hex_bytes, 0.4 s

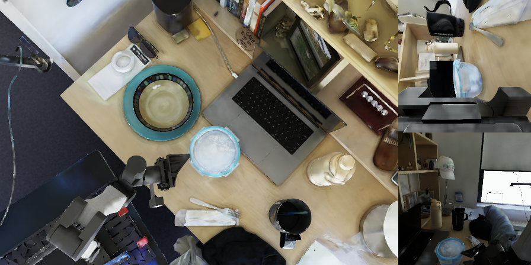R -49 1376 149, 94 32 14, -31 95 -8, 52. Camera 1454, 0 99 16, 100 0 0

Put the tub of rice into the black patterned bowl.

7E17F780F800800800491
